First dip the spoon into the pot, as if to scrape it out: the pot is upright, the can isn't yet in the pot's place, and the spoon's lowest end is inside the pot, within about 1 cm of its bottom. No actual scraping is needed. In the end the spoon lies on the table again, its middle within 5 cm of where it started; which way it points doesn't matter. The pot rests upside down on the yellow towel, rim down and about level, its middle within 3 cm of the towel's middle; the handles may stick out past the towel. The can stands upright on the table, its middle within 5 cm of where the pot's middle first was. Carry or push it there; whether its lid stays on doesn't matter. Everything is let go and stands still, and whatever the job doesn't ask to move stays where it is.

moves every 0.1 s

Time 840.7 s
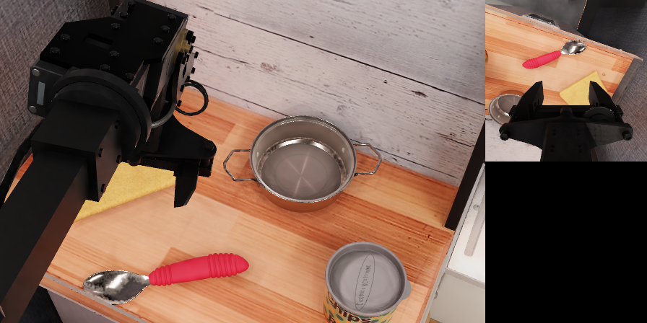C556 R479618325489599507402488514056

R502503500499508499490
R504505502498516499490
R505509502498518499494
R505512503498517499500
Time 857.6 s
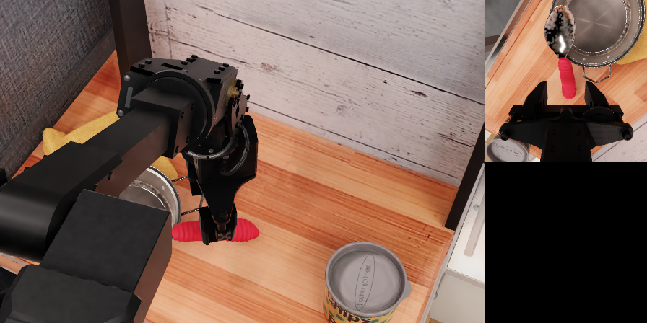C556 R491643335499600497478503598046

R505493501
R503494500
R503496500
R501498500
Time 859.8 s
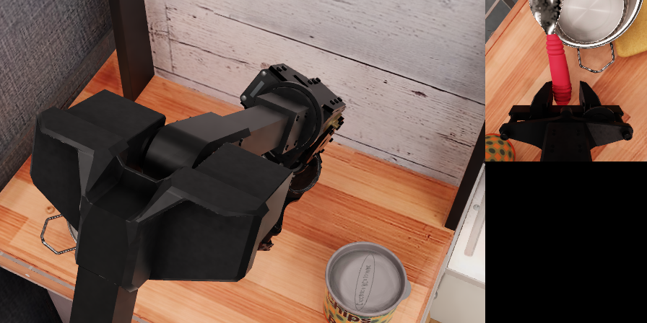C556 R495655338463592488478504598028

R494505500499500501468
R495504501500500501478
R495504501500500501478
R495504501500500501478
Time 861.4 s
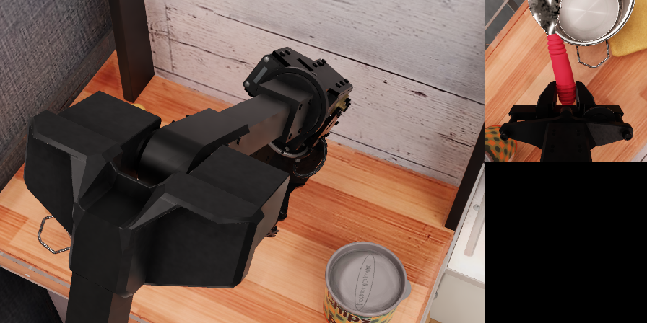C556 R496651339462592487477504597023

hold
hold
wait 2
R504502489
R506503479500500499490
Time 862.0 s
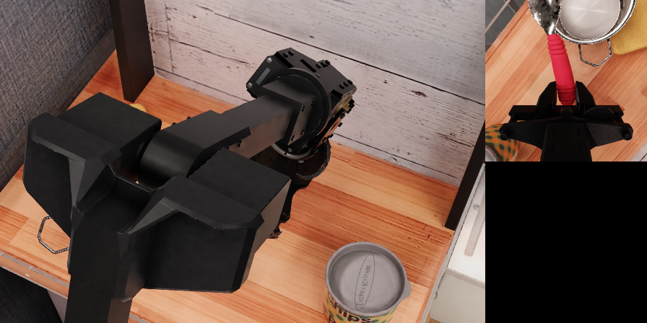C556 R497650336462592487478505597023

R507502482
R505502487503499492490
R502502491505497484490
R499502493506497482490
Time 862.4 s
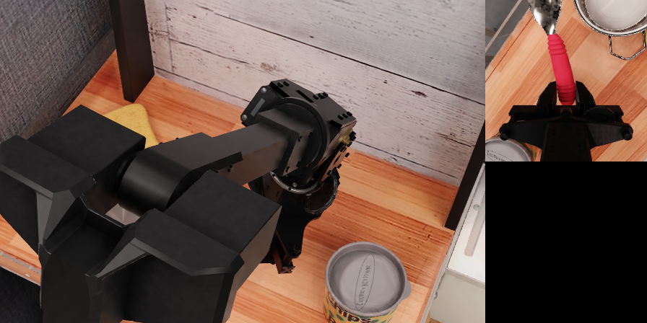C556 R501651330476597490478504597023

R498503498507497482490
R495506501506496483490
R494508502505497484490
R493505502503497491490
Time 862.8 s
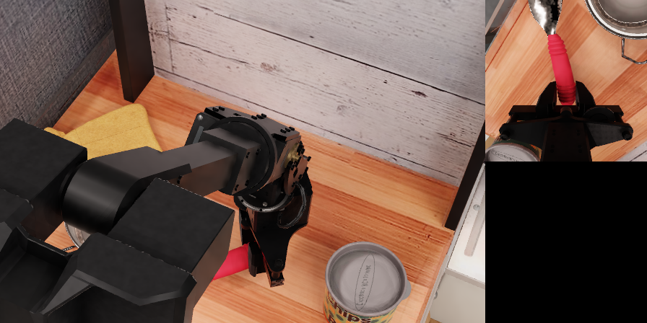C556 R501654330498600497478502597023

R493505503501497498490
R496506503
R497508502
R496510500
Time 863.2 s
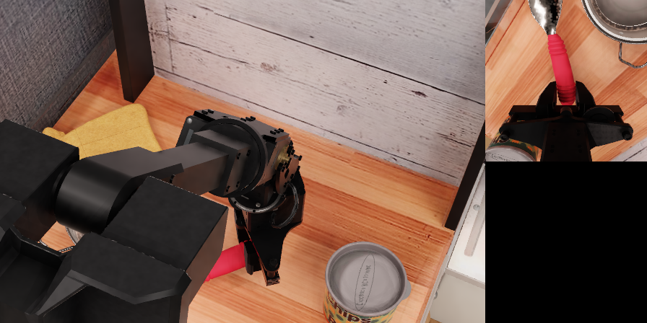C556 R501654330501600500476500597023

R496509500
R496508500499498501515
R496505501499498501515
R496504501499499501512
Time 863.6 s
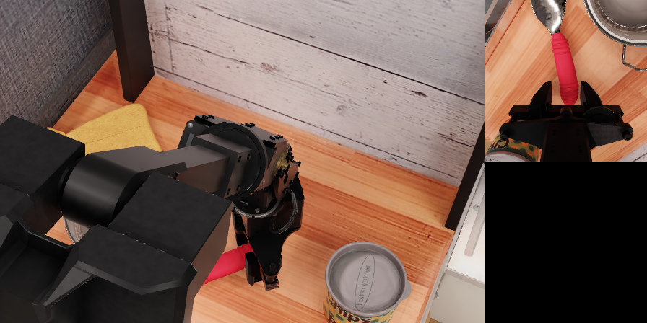C556 R501656330500600499476501597035

R496503501
R497503501
R496504501
R497503501
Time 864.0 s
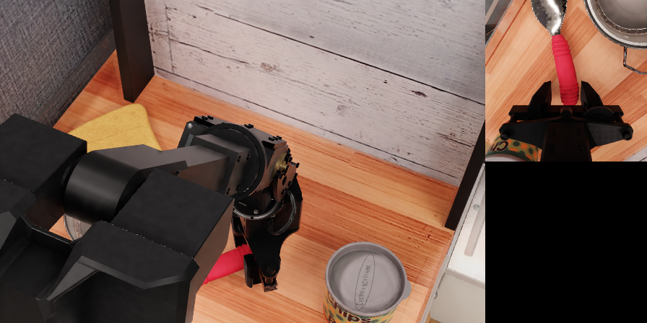C556 R500656330500600498476502597036

R498502500
hold
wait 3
R501485502501500501500
R503470504502500502500
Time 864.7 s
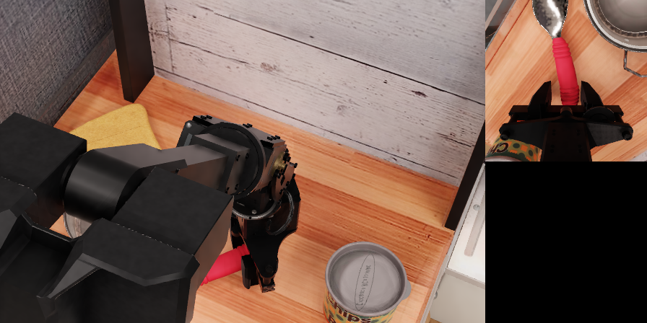C556 R500656330499600497476502597036

R498471508501498510520
R496474514503496515520
R492481518502496517512
R490484520501496516500
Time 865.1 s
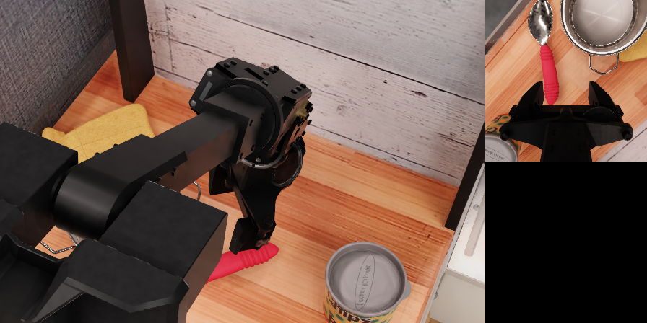C556 R495646335481598498469496595055

R494490515501497511500
R493495513500498509500
R492496513500498510500
R493497512500497509500
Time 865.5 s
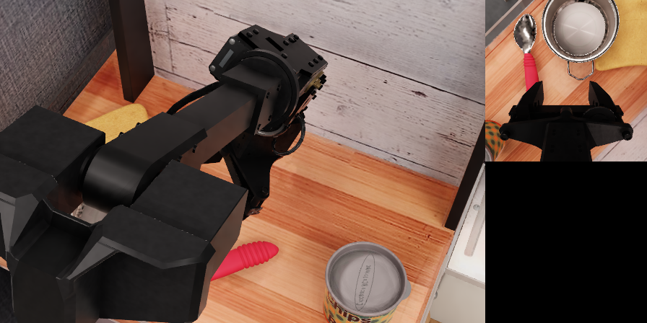C556 R492643341466594497467491594056

R493498509500497508500
R496498507501499505500
R496500505501499505500
R496502504500498507500
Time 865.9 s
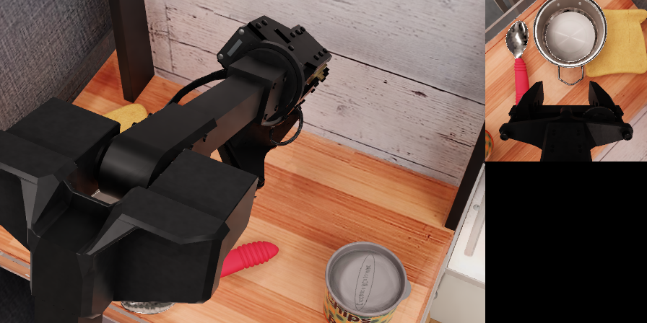C556 R489642344457590496465488593056

R495503504500498507500
R495504503500498507500
R496503504500498508500
R498503503500499505500
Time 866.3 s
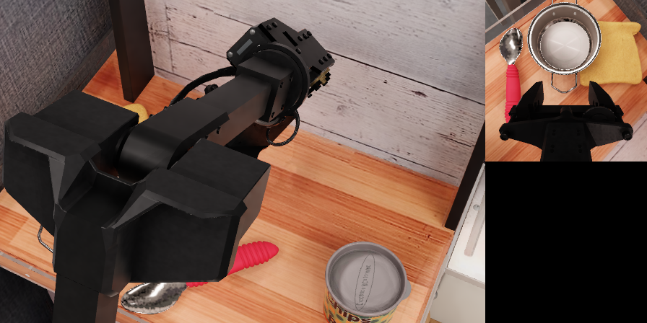C556 R487644345449586493463485592056

R501501501
R503499500
R503498501
R502498500
R502499500
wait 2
R497507498
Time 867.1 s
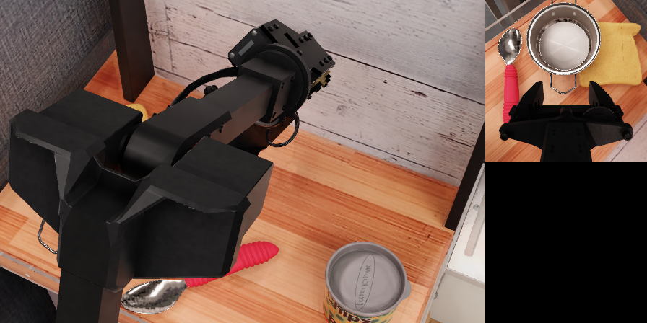C556 R486644345448585493463485592056

R493516496
R491517497
R491517498499499501500
R492513499
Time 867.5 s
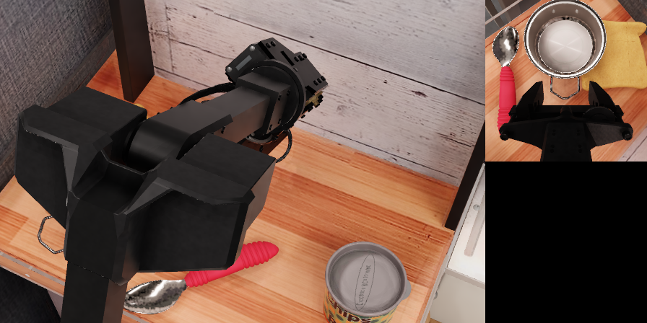C556 R485649345447584494463484592056

R493510500
R495506499500499500460
R496503500500499500460
R498502500500500499460
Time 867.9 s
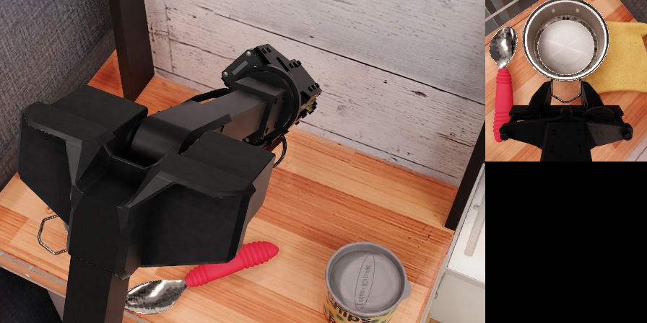C556 R484651344447584494463483591036

R498502500500500499465
R498502500500500500465
R498502500499500500465
R500491501497500497490
R501481501494500495490
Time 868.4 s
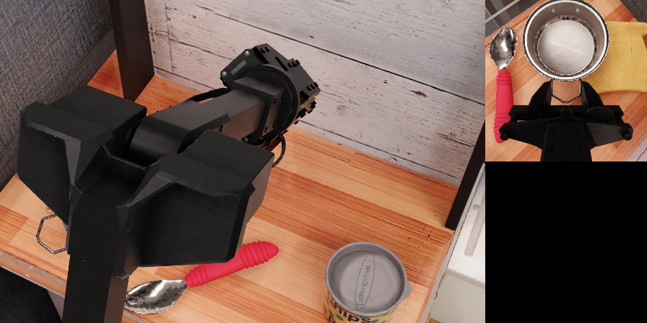C556 R484650344448585492464487592036

R500477500490498494490
R500478499488498493490
R500483502494499495490
R500490502
